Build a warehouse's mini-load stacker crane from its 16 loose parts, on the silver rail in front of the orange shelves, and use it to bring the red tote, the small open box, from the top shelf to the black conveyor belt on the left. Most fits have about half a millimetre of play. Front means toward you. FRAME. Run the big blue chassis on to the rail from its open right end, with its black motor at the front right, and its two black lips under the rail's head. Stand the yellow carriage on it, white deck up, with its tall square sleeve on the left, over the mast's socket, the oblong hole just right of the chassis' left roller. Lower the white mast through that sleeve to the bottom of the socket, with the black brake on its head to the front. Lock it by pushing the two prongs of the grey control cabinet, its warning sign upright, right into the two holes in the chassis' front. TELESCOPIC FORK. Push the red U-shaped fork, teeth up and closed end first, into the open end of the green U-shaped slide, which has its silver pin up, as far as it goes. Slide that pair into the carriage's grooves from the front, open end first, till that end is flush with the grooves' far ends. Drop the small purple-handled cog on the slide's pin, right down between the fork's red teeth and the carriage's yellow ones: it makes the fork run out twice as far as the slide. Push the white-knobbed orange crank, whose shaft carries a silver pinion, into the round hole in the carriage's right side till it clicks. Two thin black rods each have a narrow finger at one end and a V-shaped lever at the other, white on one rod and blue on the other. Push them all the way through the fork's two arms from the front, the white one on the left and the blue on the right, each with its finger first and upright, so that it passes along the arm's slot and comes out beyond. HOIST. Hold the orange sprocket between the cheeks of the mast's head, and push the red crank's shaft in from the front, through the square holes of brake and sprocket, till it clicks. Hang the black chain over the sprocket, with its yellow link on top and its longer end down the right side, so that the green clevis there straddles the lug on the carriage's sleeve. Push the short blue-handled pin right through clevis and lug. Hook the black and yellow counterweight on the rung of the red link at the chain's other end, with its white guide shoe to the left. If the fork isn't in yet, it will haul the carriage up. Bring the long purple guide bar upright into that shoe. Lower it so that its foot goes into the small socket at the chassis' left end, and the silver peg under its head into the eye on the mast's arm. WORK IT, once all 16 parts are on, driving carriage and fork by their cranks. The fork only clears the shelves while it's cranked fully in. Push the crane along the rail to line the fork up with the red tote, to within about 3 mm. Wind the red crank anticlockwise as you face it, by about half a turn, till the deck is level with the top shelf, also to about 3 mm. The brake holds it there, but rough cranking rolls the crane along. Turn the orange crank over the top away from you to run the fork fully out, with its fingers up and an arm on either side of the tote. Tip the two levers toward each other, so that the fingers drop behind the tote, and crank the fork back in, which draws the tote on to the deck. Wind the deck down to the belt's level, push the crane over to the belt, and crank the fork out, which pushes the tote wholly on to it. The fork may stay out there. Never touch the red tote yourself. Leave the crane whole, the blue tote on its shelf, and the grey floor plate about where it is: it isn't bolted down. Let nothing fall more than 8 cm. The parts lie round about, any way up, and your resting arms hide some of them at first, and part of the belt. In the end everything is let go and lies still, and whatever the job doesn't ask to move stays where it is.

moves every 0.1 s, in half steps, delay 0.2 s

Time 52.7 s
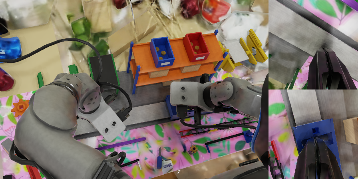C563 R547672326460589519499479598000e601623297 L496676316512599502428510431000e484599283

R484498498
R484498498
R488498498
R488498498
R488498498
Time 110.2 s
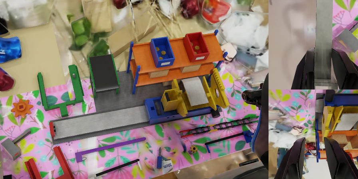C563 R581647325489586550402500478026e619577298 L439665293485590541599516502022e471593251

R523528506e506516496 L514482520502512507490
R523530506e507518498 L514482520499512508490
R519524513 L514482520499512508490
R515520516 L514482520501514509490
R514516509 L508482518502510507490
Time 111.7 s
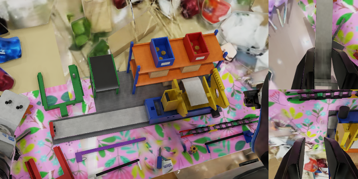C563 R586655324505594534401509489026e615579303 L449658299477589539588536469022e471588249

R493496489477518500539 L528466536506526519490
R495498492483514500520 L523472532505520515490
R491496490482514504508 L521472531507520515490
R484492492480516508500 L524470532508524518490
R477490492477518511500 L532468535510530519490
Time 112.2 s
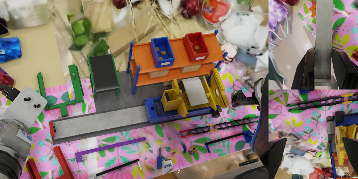C563 R584654323507598521400508498079e613578304 L453655301473587541579544458022e471588249

R473488492477516515500 L530466534510530521490
R469484493479514518500 L528466534510528521490
R468482495480514520500 L528468534510528521490
R477488498486510514500e505506498 L522474527509522516490
R477486500488510515500 L522474527510520514490
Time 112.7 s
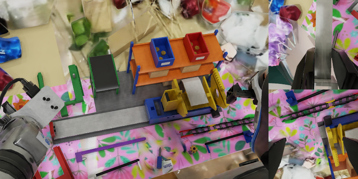C563 R579651321499600505400498509080e612577305 L458652305471583548564554446022e471587249

R473480505489508517500 L526474529510522514490
R468476505488508521500 L528472529511524517490
R473480505489508519500 L528472529509524516490
R473478505491508520500 L526472529512524515490
R472474507492508523500 L526472529512524515490
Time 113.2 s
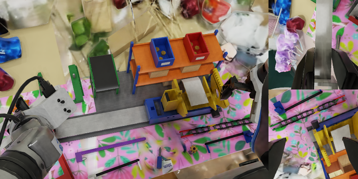C563 R574648320487599495402488514080e613577304 L462650307470579553551560439022e471587249

R469472508491506524500 L528472527512524515490
R471474509492506523500 L527474525512524515490
R472472511492506523500 L528472527514524516490
R472468511493504525500 L528472527514524516490
R472466511493504525500 L529474525512524515490
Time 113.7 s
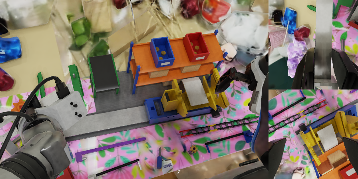C563 R569644320472595489405475519080e613577304 L466647310471574560537567435022e471587250

R474466512493504525500 L529474525512524515490
R476464513495504526500 L529474525514524516490
R478462513497502526500 L532472524514524516490
R481462512495502526500 L532472524514526514490
R481462512495502526500 L532474522512526513490
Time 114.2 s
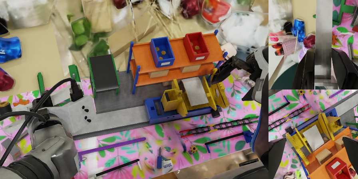C563 R565638322457589485411460522080e613576304 L470645312472569567520572434022e471588250

R486474510498502518500 L525478520512518509490
R491474512498502518500 L525478518510518508490
R495472513499502521500 L527478518512520509490
R496468516498502523500 L529476521513522511490
R497468514499500521500 L527476518511520510490
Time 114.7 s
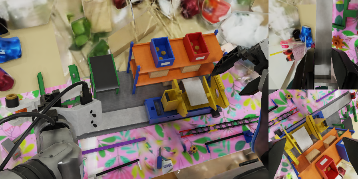C563 R563633323445582482417449523080e614577304 L473643314475565572507576435022e471588250

R497470514499500519500 L527476518512518509490
R494478511499502515500 L526480516511516506490
R493484508500502511500 L524480517511516506490
R493490508500502506500 L525478518512518509490
R495492507 L529476519512520509490
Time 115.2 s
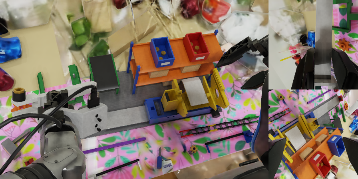C563 R563629324438576481422442523080e614577303 L475642315478561576497577437022e471588250

R495494507 L530478517512518507490
R495494507 L529480515511518506490
R495494507 L529480515511516506490
R495494507 L526478516511516504490
R496494505 L524480515511514504490
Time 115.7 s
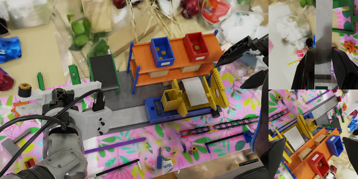C563 R563629324437576481422441522080e614577303 L478641317482558580487579440022e471589250

R496494505 L524480515511514506490
R496494505 L522478515511516506490
R496494505 L522476515511516506490e500506494
R496494505 L525478513511516506490
R496494505 L524470522514516507490
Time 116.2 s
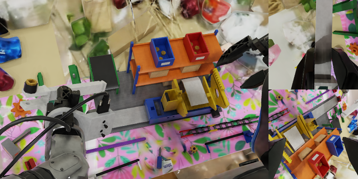C563 R563629324437575481422441523080e614577303 L480641317486556582480579442022e471589250

R498494506 L525462526519516507490
R498494506 L523472519513514505490
R499496504 L520476516512512502490
R499498504 L517480512508508501490
R499498504 L515482512508506501490
